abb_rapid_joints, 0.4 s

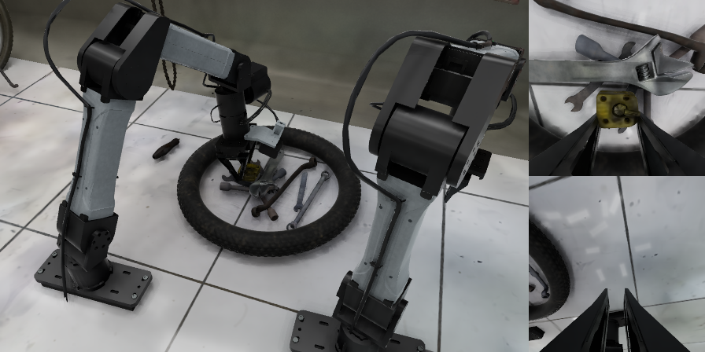R joints -21 92 75 -73 0 -6, 261 -330 134, -1 1 -100, -26 -97 -1, 22. L joints -22 118 84 -57 9 67, 340 66 34, -7 -14 -99, -100 -2 8, 50. Camera -339 -181 641, 72 21 -66, 28 -96 0
T_ROB_R: MoveAbsJ [-20.9,92.2,74.8,-73.2,-0.3,-5.8], vmax, fine, tool0;
T_ROB_R: g_MoveTo 22.1;
T_ROB_L: MoveAbsJ [-22.0,118.2,84.0,-56.8,8.9,66.7], vmax, fine, tool0;
T_ROB_L: g_MoveTo 50.1;

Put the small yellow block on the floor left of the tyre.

T_ROB_R: g_MoveTo 22.2;
T_ROB_L: MoveAbsJ [-21.7,112.5,91.1,-65.5,8.9,68.3], vmax, fine, tool0;
T_ROB_L: g_MoveTo 44.7;
